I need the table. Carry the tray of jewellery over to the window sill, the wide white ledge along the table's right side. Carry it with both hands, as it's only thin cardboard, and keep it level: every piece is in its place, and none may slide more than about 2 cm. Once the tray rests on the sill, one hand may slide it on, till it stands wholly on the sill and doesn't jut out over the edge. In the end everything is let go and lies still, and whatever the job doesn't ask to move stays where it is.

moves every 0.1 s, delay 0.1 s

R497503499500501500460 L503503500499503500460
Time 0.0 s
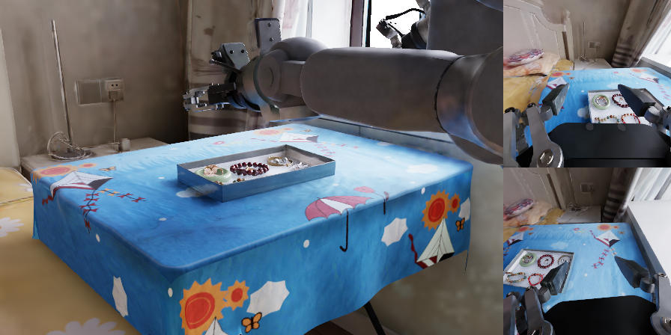C516 R554535542436556553563499578089e689497490 L473536478452526584587498550088e556511336

R493505497500501500460 L506506501498507500460
R486511494500502500460e486508515 L509512500497513501460
R482515493500503500467e481512518 L511516500496518502468
R479518490499502500479 L511520499494520502480
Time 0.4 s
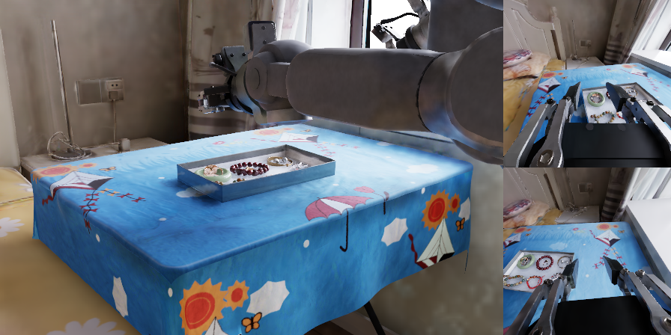C516 R550539541439556555566498575040e684501492 L478539479469528591594500533039e548509333

R479517491499502501488 L510519500494521502490
R480517492499503500500e477519506 L509517500494521502500
R482518492499503500500e477516510 L507518499494520502500
R481516492500502500500 L507517500495521502500
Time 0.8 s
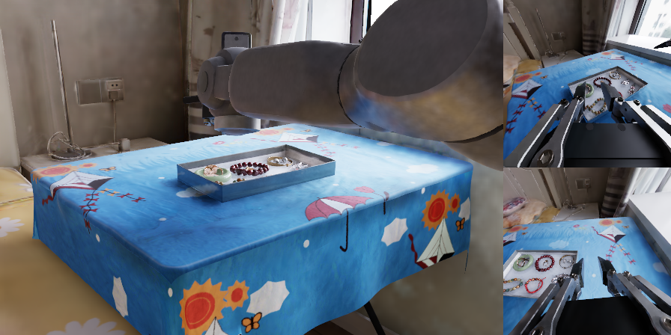C516 R543546538441557557569499572028e676509493 L484546480497535594600504502029e529505330

R483516493500503500500 L508518500495521502500
R485516493499503500500 L507518500494521502500
R486516494499503500500e482510505 L507517500494521501500
R488515495500504500500e483507508 L504516500495521501500
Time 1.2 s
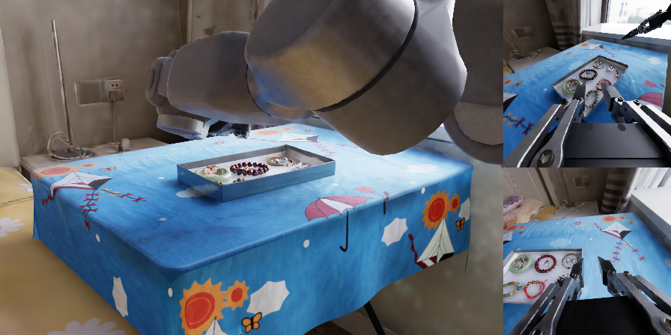C516 R537552536444557560573499569028e668515493 L489552480525542587595505470029e511503334

R488514495500503500500 L504516500495521502500
R489514495500503500500 L503516501495521502500
R491514497500503500500 L502516501495521502500
R493514496499503500500 L500515500494521502500
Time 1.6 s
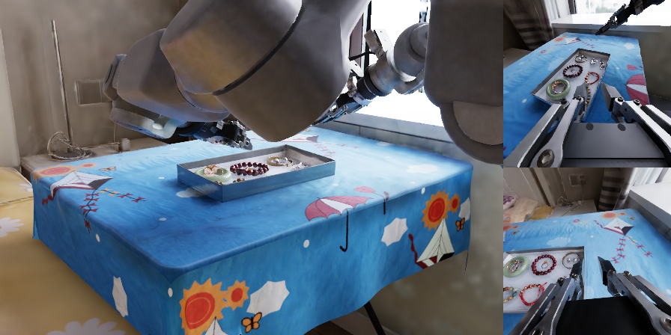C516 R533558534447557563576499565028e662518493 L492558480550548572581504441029e496504345

R494513497500503500500 L500514500494521502500
R495511498500503500500e491504501 L499512502496518501500
R497511498499503500500e492503502 L499511502496516501500
R497509499 L499511501497510501500e479492521
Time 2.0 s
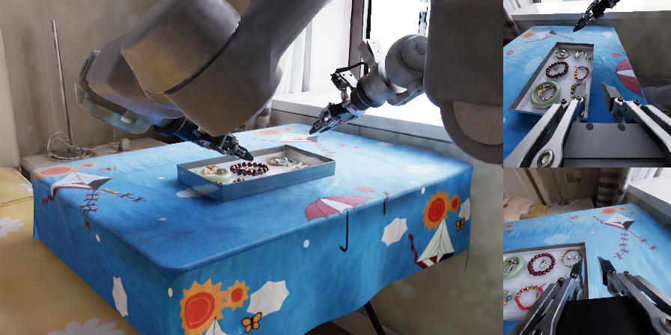C516 R532562534450557565579499562028e658521491 L493563479567554552561500421029e486505359

R497510499 L499510503499504500500e483488509
R498506500 L499510497
R499502500 L500504498
L499500499
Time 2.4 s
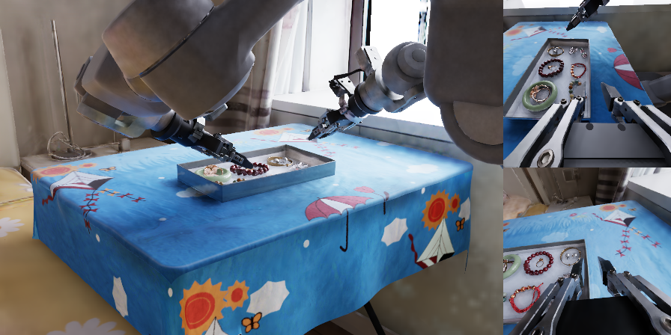C516 R532565534450557565579499561028e657522491 L493566480568554549558500419029e482504364

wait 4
R493506498 L500510501502500498500
R487511496 L501520502503500496500
R488522499 L502527501501500496500
R492529504 L501526500e496500508
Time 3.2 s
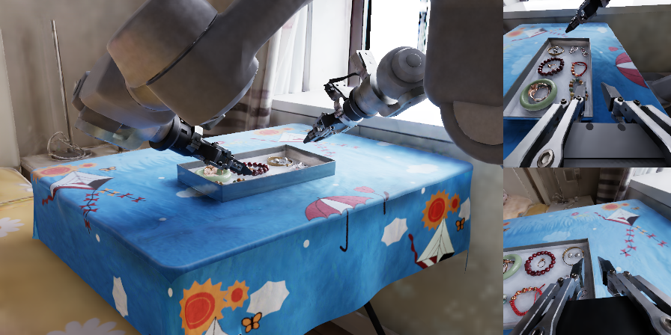C516 R527569533449557565579500562028e654523491 L493572481570550550558500418029e482505365

R499526505 L500518500e492494504
R501517502 L499511498
R500508500 L499505499
R500503500
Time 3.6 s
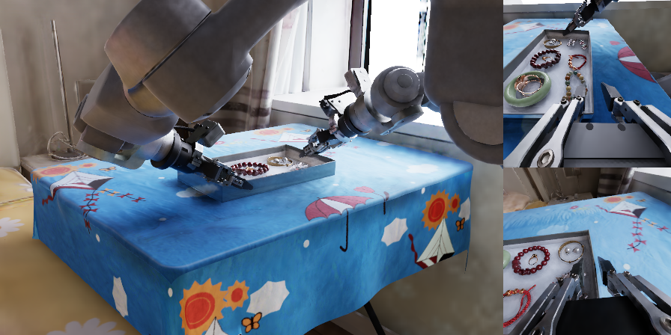C516 R527576534450557565579499561028e653524490 L493577480570550550558500419029e481505367

hold
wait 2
R500500500500500500493 L501500500500500500493
R500500500500500500493 L501500500500500500493
R500500500500500500486 L501500500500500500486
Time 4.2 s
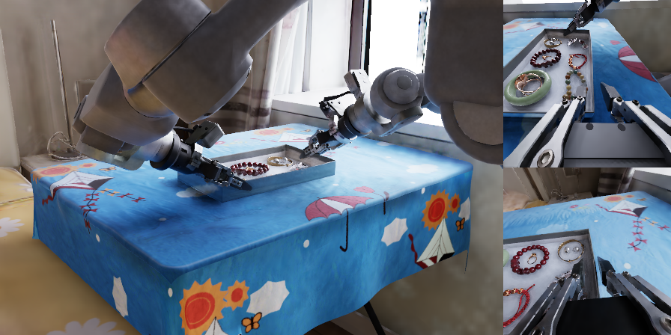C516 R527577534450557565579499561023e653524490 L493577481570550550558500419024e481505367

R500500500500500500486 L501500500500500500486
R500500500500500500488 L500500500500500500488
R500500500500500500491 L500500499500500500491
R500500500500500500493 L500500499500500500493
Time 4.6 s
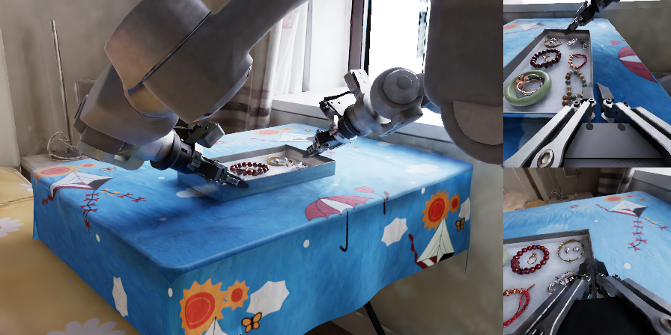C516 R527576534450557565579499561006e653524490 L493577481570550550558500419006e481505367

R500500500500500500495 L500500500500500500495
hold
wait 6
R500497500 L500497499
R500494500 L500494499
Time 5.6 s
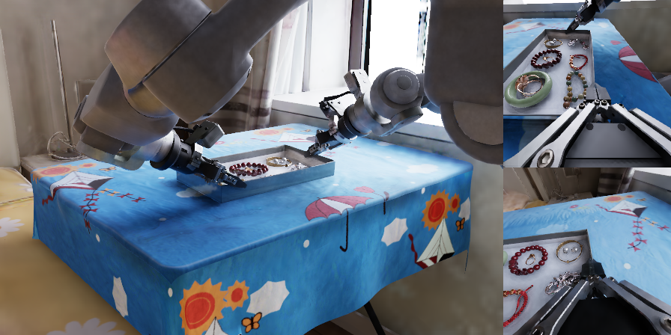C516 R527576534450557565579499561002e653524490 L493577481570550550558500419002e481505367

R500485500 L501485500
R500477502 L501478501
R499472503 L501474502e488483492
R499472503 L500475502e487481492
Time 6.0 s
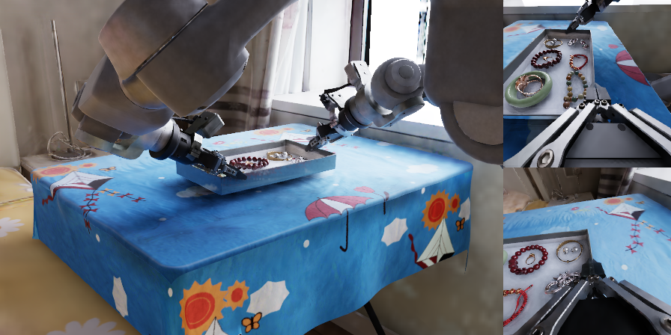C516 R527571533450558564579499562002e653523491 L493571480570551550558499419002e480503365

R499479503 L501481502
R500486503 L501487502
R500492502 L501493502
R500495503 L501496502
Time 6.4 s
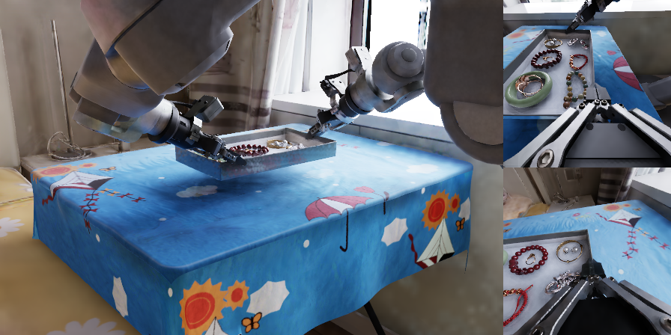C516 R527565533450558564579499562002e653523491 L493565480570551550558499419002e477498363

R499497503 L501498502
R499497502 L500498502
R500497502 L500498502
R500497502 L501498501
R500497502 L501498501
R500498502
hold
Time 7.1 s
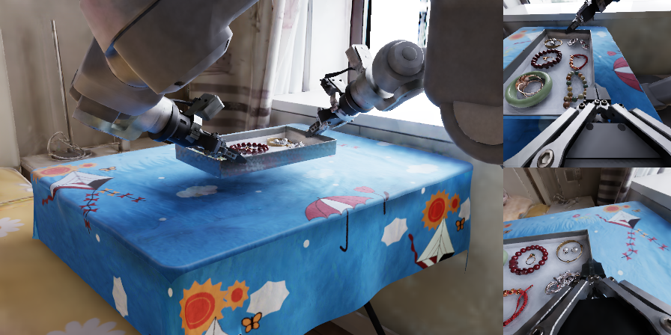C516 R527564534450558565579499562002e653523492 L493565480570551550558500419002e477498363

hold
R503496502 L504496502
R506492504 L507492504
R516487510 L517487509
R524484514 L525484514
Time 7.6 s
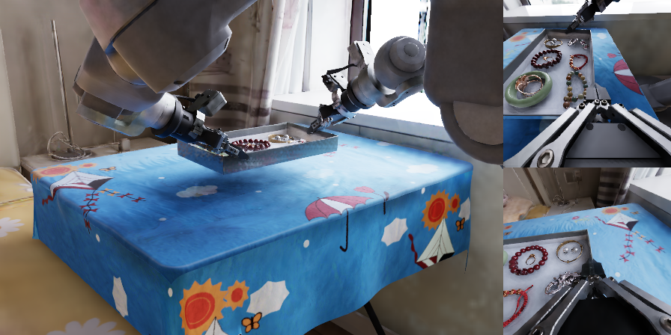C516 R530561536450557565579499561002e657520493 L496562482570551550559499419002e477498363

R536483521 L537483520
R544484526 L545484525e501505507
R550487529 L551486528500500499499
R551489530e550447519 L553488529
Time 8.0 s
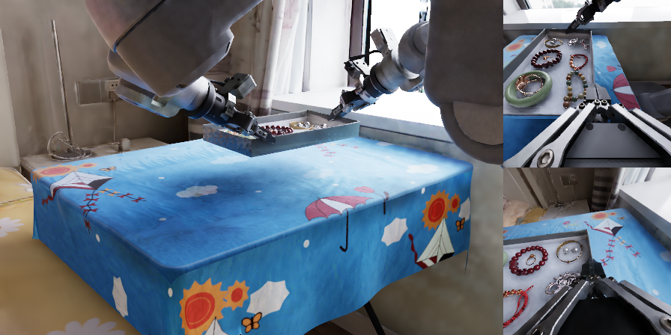C516 R545555545449557565579500562002e672508499 L512555492570551551559499419002e478500366

R552491530e548439519 L554490529
R552492531500499499499 L554491530
R553494530 L553493529
R553495530 L554494529501500500499
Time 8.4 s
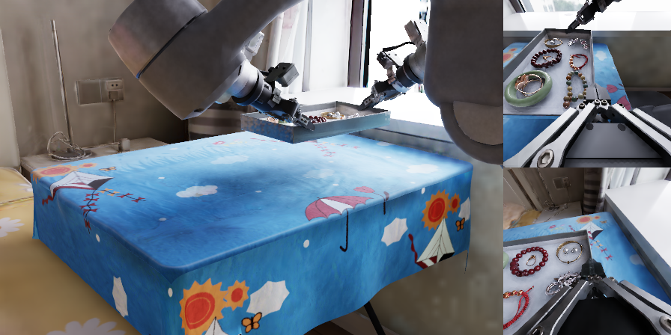C516 R563552556449557564579501561002e686485506 L530553502570550551560499420002e481506373

R552498529501499497499 L553495528
R553500529500498497499 L553496529
R553501529500498497498 L553498529500500499499e521523535
R552503529501497495498 L553498529e524522536
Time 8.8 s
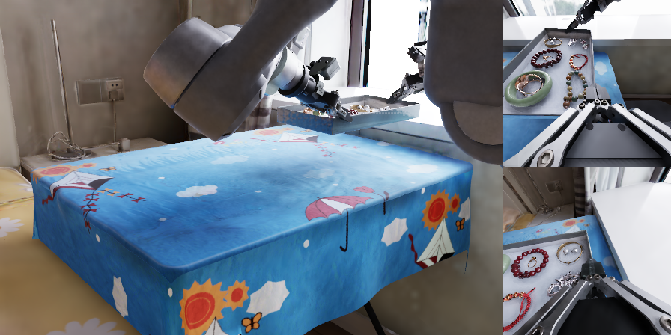C516 R583550569449557564579503561003e689447518 L550551514569550552560499420002e487514385

R554505528501497495498e464439516 L554500528
R555504530500498497498 L555500529
R555503530 L553500530500500500499
R554503531e506488490 L553500530
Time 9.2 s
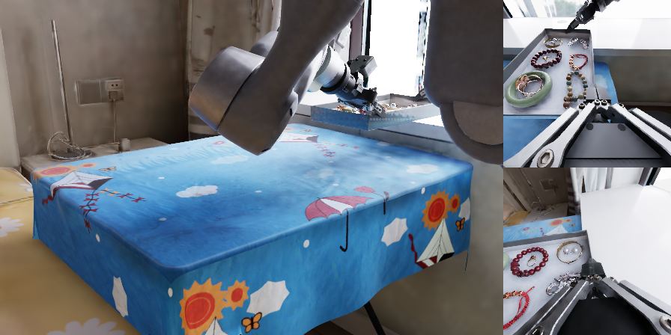C516 R606550582448558563578501563002e675420527 L574551527569550552561498421002e498522401

R554504531e513497488 L553502530
R553505531 L552504531
R549506529 L548505528500500499499e520500538
R546508527500500499499 L546506526e517496536
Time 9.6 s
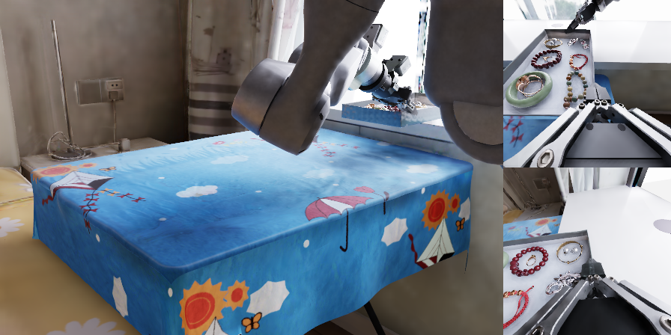C516 R626552594449558563577500564002e678419524 L594552539569550552562497421002e509525415

R538509521e514512493 L537507521
R532509517e514513492 L531507517
R520507512 L520506512
R513505508 L513504508e497493515
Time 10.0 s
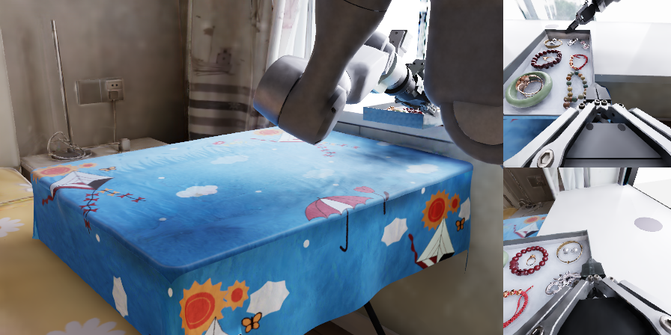C516 R638554601449559562577499564002e681422523 L606555546569550552561497421002e514524424

R507503503 L507502504e492493510
R503502501 L503501501
hold
hold
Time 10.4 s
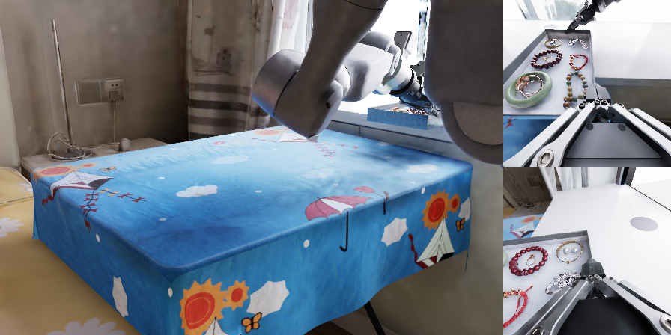C516 R639555602449559563577499564002e682424523 L607555547569550552561497421002e513523427

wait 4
R501502500 L501502501
R501505500 L501504501
R500505500 L500504500
R500504500 L500503500e489493506
R500503500 L500503500e486491507
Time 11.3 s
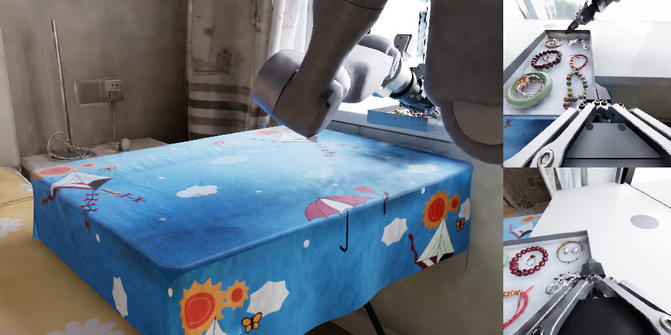C516 R639556602449559563577499564002e682425522 L607557547569550552562497421002e512523427

R500504499 L500503500
R500504498e506505496 L500503499
R500500500 L500500500
R500500500
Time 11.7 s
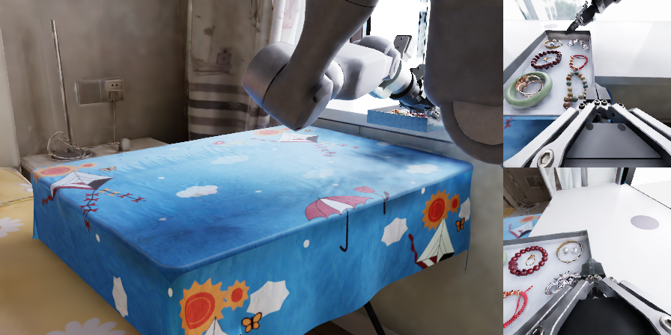C516 R639557602449559563577499564002e683426522 L607557547569550552561498421002e510521429

hold
hold
hold
L500501499500500500527
L500501499500500500527
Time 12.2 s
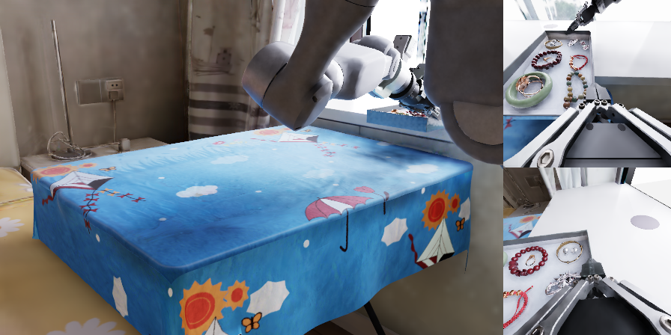C516 R639557602449559563577499564002e684426521 L607557547570549552561498421006e510521429

L500501500500500500522
L497502501500499500507
L497502501
L497502501
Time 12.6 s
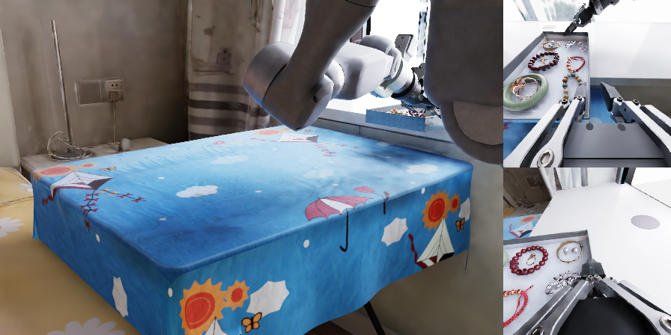C516 R639557602449559563577500564002e684426521 L608556547570549552561497420028e510521429

L497501501
L497501501
L496492500
L496483498
R504499502 L488471491
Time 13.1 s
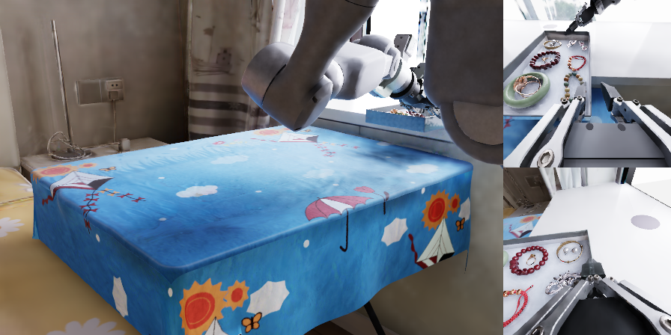C516 R639557602449559563577500564002e684426521 L607555546570549552561497421028e508520428

R507499505 L480465485e468486495
R515499512 L471469479e459483488
R523498518 L468476475
R532498524 L469486472
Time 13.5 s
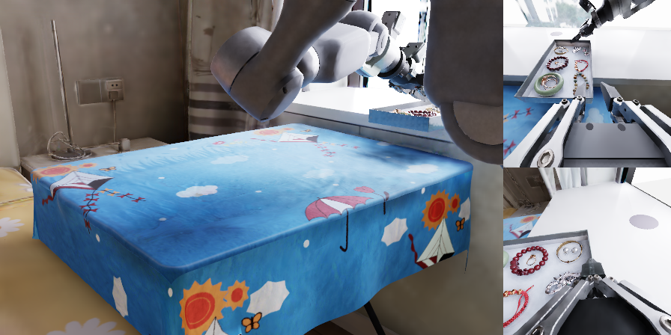C516 R643557605448559562577501564002e684428521 L596544538569549552561497421028e496516423

R535498528 L471488474
R537498530 L478492481e473485483
R539498531 L487495488e478484492
R535498528 L495498494
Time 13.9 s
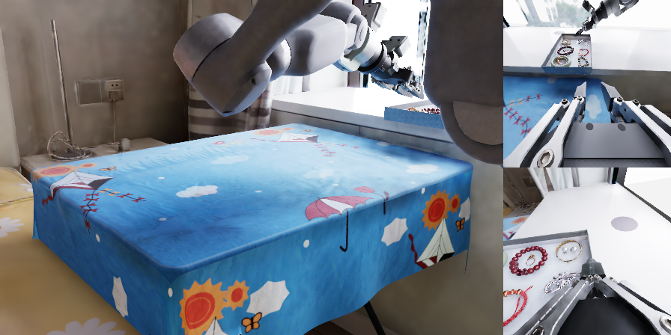C516 R656557614447559561576501565002e686432521 L586541531570549553562497421028e487512415

R531498525 L500500496
R521498518 L502499498
R515498514 Le491489506
R507498508 Le491489506
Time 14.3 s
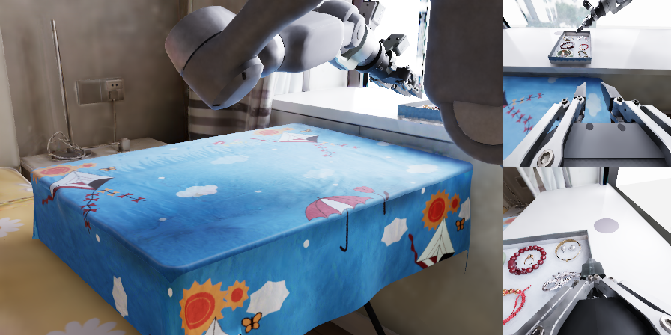C516 R664557621448559562577500564002e687437521 L586540530570548553562497421028e484510415

R503498504
R501498502
R501498502
R501498502
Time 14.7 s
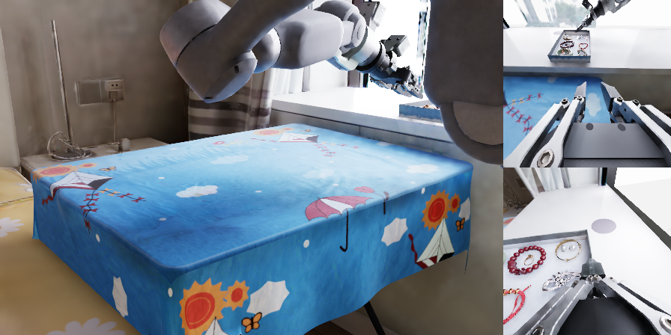C516 R665557621449559562577500564002e687438521 L586541530570549552561498421028e483508415

R500498502
R501498502
R501499502
R500499502
